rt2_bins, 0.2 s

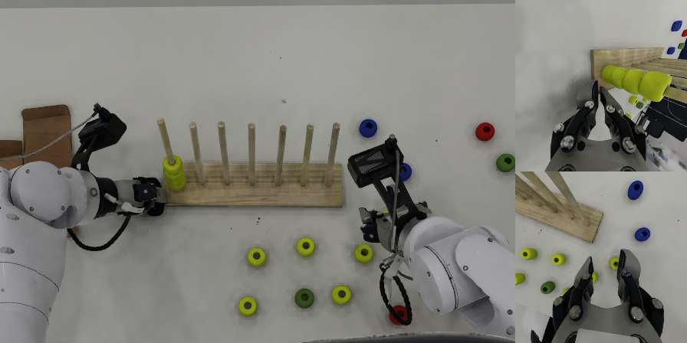R 483 -160 65, 56 19 -81, 31 -95 -1, 41. L 544 159 18, 21 -64 -74, -7 -77 64, 0. Camera 190 40 1052, 35 -3 -94, -8 -100 0

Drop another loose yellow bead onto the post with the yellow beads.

0 129 122 122 128 128 128 163 128 128 128 128 128 128 255
